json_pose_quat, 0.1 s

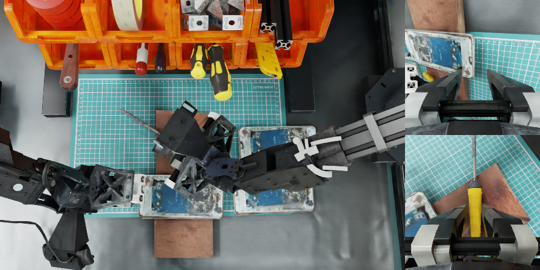R -55 11 47, 35 50 -79, 83 -56 2, 19. L -138 107 60, -6 -43 -90, 4 90 -43, 38. Camera -151 -9 689, 18 -4 -98, -2 -100 3
{"right": {"position": [-0.055, 0.011, 0.047], "rotation": [0.145, -0.834, -0.448, -0.286], "gripper": 0.019}, "left": {"position": [-0.138, 0.107, 0.060], "rotation": [0.026, -0.025, -0.975, 0.219], "gripper": 0.038}}

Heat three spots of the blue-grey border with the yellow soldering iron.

{"right": {"position": [-0.047, 0.014, 0.041], "rotation": [0.144, -0.835, -0.446, -0.290], "gripper": 0.000}, "left": {"rotation": [0.025, -0.024, -0.975, 0.220], "gripper": 0.039}}
